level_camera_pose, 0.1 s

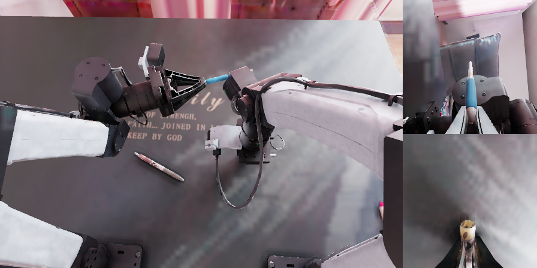R 97 543 194, 1 100 -2, 2 2 100, 9. L -20 377 286, 96 1 28, 4 -99 -12, 9. Camera 557, -3 91 42, 100 3 0
R524636298501600498502502600009 L495594321596501528504401488009

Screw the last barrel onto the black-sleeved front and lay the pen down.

R525626301496599510501490600000 L500594317598501520503401488000
